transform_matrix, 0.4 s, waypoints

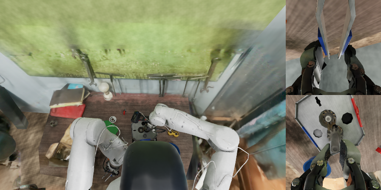R 429 -32 168, 8 23 -97, 94 -34 0, 18. L 160 197 41, -32 28 -90, -68 -73 2, 38. Camera 78 20 1211, 49 -1 -87, 1 -100 2
right matrix: 0.326 0.942 0.077 0.429 0.914 -0.335 0.229 -0.032 0.242 -0.005 -0.970 0.168; gripper: 0.018
left matrix: 0.654 -0.684 -0.324 0.160 -0.622 -0.730 0.284 0.197 -0.430 0.015 -0.903 0.041; gripper: 0.038

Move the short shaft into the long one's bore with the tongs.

right matrix: 0.329 0.942 0.071 0.428 0.914 -0.336 0.226 -0.033 0.236 -0.009 -0.972 0.165; gripper: 0.000
left matrix: 0.654 -0.684 -0.323 0.160 -0.622 -0.730 0.284 0.198 -0.430 0.015 -0.903 0.041; gripper: 0.035
